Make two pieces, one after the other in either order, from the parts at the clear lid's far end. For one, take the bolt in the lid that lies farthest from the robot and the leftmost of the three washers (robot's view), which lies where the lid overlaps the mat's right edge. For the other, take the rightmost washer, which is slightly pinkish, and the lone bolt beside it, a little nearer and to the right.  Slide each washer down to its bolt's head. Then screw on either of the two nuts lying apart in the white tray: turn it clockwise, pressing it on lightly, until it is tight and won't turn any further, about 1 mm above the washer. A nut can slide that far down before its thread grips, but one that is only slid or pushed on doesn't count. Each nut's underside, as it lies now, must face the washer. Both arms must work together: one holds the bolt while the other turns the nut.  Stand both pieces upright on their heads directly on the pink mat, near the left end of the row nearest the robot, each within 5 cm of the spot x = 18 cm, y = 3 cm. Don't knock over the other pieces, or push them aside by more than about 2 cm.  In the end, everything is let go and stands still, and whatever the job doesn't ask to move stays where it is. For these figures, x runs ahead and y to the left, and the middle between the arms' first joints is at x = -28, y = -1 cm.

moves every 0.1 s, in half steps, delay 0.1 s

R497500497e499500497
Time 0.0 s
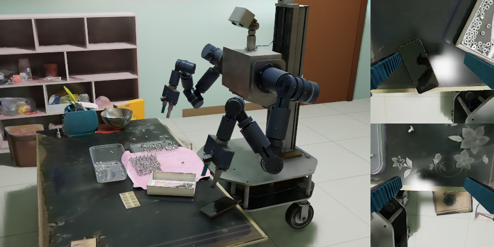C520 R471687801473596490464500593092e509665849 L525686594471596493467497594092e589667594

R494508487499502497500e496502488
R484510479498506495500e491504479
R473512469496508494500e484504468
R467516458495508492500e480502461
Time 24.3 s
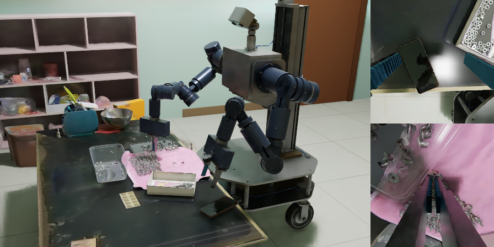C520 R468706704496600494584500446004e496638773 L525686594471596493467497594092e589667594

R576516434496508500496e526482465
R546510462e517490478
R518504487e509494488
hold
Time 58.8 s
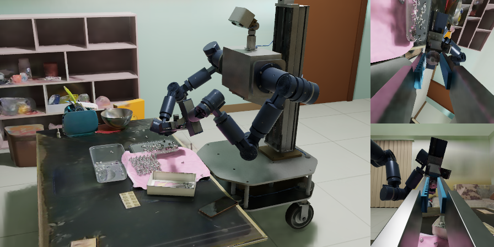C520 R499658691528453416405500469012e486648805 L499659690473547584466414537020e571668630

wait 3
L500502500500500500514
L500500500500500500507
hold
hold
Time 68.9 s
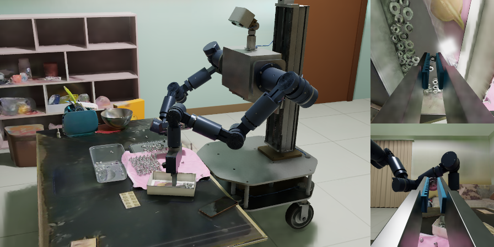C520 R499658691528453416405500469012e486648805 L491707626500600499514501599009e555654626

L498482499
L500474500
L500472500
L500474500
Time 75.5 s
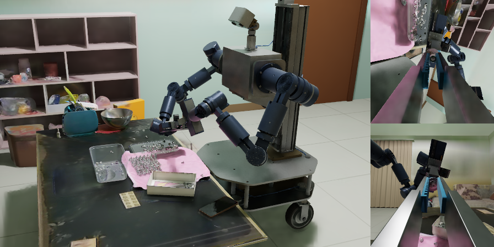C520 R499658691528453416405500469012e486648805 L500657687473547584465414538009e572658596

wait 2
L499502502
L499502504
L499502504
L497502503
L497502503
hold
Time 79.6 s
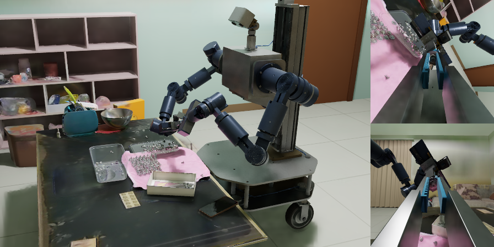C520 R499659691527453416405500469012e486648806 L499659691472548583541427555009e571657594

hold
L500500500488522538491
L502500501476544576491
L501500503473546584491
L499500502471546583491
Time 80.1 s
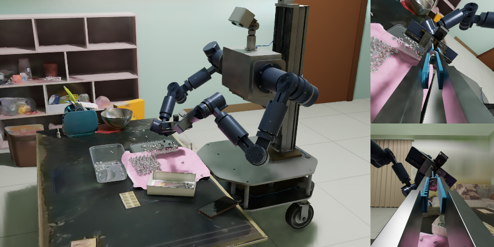C520 R499659691527453416405500469012e486648806 L499659691472547584575457550009e571656593

L500500500484526543491
L500500500498504506491
hold
hold
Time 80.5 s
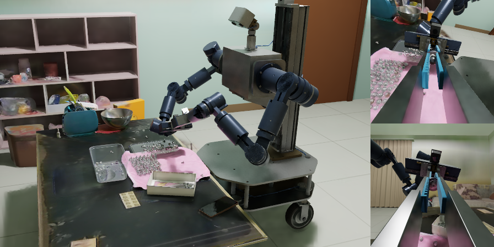C520 R499659691527453416405500469012e486648806 L499659691472548583591485539009e571654591

L500500500488522538491
L500500500475544578491
L500500500473546584491
L501500503473546584491
L499500502485526546490
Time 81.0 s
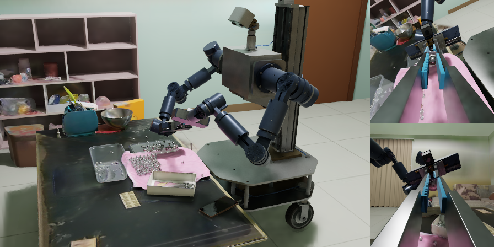C520 R499659691527453416405499469012e486648806 L499659691472547584591541507010e571653589

L500500500498504506490
hold
hold
L500500500500500500514
L500500500500500500507
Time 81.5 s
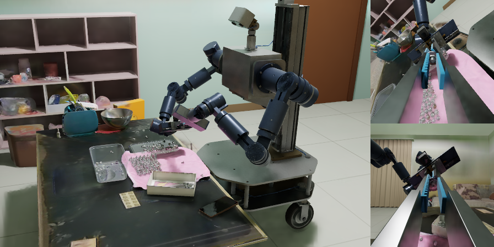C520 R499659691527453416405500469012e486648806 L499659691472547584586551499013e571652589

hold
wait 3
L500500500
L499502497
hold
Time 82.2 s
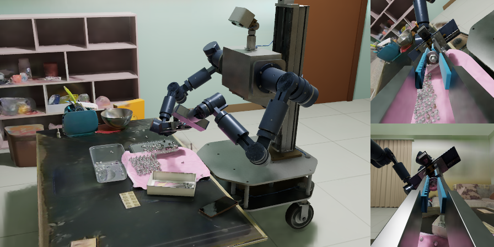C520 R499659691528453416405500469012e486648806 L499659691472547584586552499019e571652589

L501502498510482467500
L503502499521464433500
L502500501525460428500
L501500503525458428500
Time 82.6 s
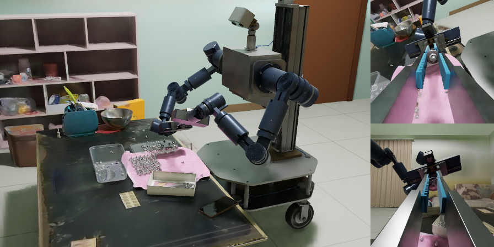C520 R499659691528453416405500469012e486648805 L499659690472547584596520520017e571653589

L504500501523460427500
L504500501525460428500
L501498503515478461500
L501500503502498494500
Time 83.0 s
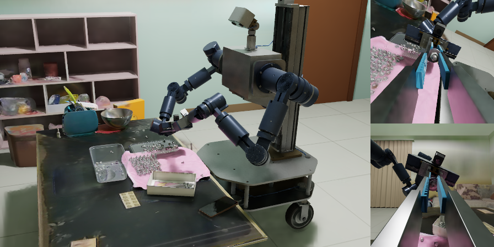C520 R499658691528453416405500468012e486648805 L499660690472548583581466547017e572655591

hold
hold
hold
L500500500500500500488
L500500500500500500488
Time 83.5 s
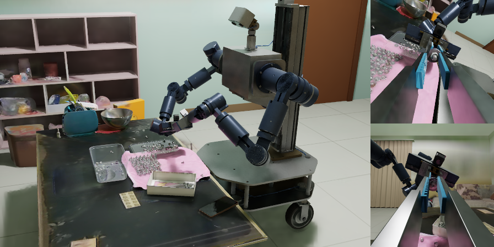C520 R499658691528453416405500469012e486648805 L499660690472548584581464547014e572655592

hold
hold
hold
L500500500491518531490
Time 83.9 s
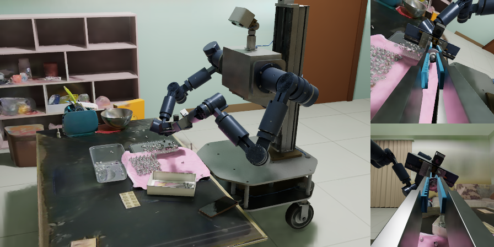C520 R499658691528453416405500469012e486648806 L499660690473547584581464547010e572655591

L500500500480534561490
L497500501477536566490
L497500501477538568491
L500500500477538566491
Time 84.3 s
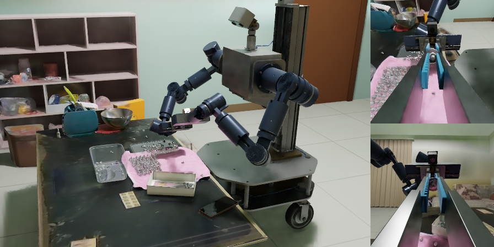C520 R499659691528453416405500469012e486648806 L499660690472548583596510527010e571654590

L500500500477538566491
L497500501477538568490
L497500501479538567490
L499500502479538567490
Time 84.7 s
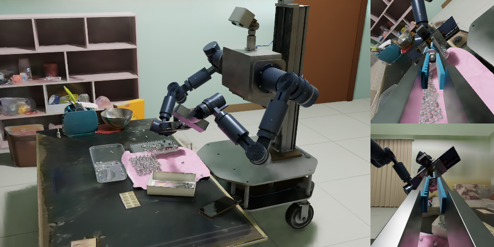C520 R499659691528453416405499469012e486648806 L499659690472547583580560492010e571652588

L499498502477538568490
L500500500487520536491
hold
hold
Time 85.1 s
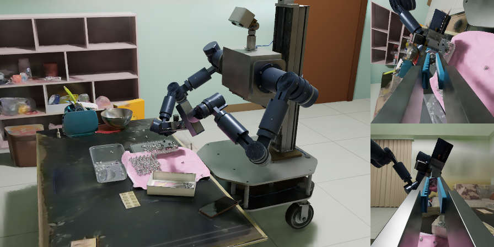C520 R499659691527453416405500469012e486648806 L498659690472548583550581470009e570651587

hold
L499500502505492487491
L500500500510486474491
L501500498506492485491
L501498498
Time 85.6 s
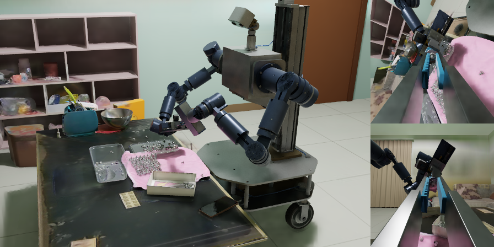C520 R499658691527453416405500469012e486648806 L498659690472547584559577476009e571651587

L501498496
L501496496
hold
L501500498e502508507
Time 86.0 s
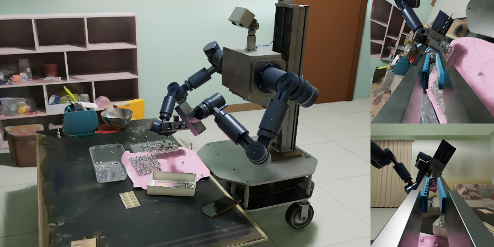C520 R499658691528453416405500468012e486648805 L499659690473547584560576477009e571651587

L501498496e502508507
L501498496
L501498496
hold
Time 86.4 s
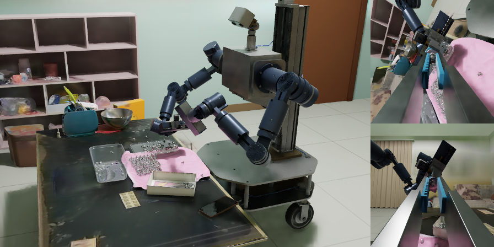C520 R499658691528452417405500468012e486648805 L499658690473547584560576477009e571652588

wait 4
L499500502
L499502504
L499502504
L499502504
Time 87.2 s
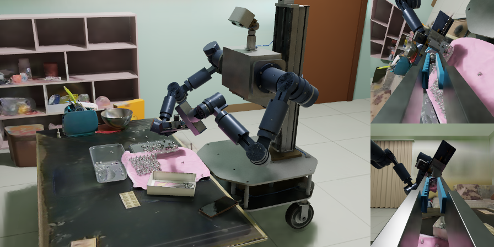C520 R499658691528453416405500468012e486648805 L499659690473547584560576477009e571652588

L499502504
L499502504
L499502504
L499504504
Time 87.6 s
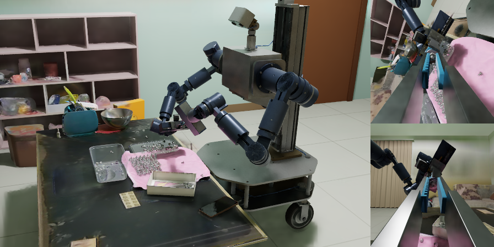C520 R499658691528453416405500469012e486648805 L499659690472547584560577477009e571652588

L499502502488518532491
L499498502477538566491
L499498502477542575491
L499498502475540572491
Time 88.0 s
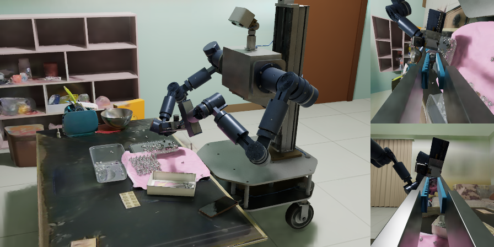C520 R499659691528453416405499469012e486648806 L498659690472547584526588459010e570651588

L499500502486522537490
L499500502498504506490e500506506
Le502508507
hold
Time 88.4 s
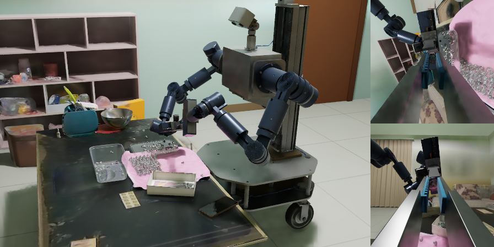C520 R499659691528453416405500469012e486648806 L498659690473548583499587450010e570650588

hold
hold
R501500498500500500515
R501500498500500500515
R503500499500500500506
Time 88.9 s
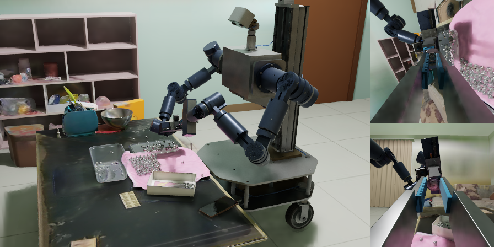C520 R499658691528453416405500469023e486648806 L498659690472548583499587450010e570651588

hold
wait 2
R497494509
R493486519
R492488516
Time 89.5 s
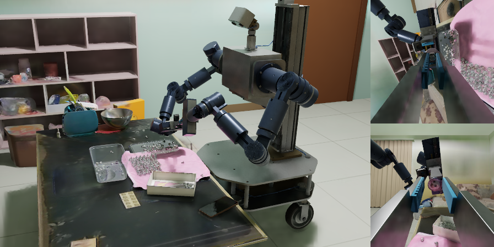C520 R499657692528453416405500468026e485648807 L498659691472547584498587450010e570651588

R490498515505508498500
R486504520510516497500
R482504525510518497500
R487502517507510498500
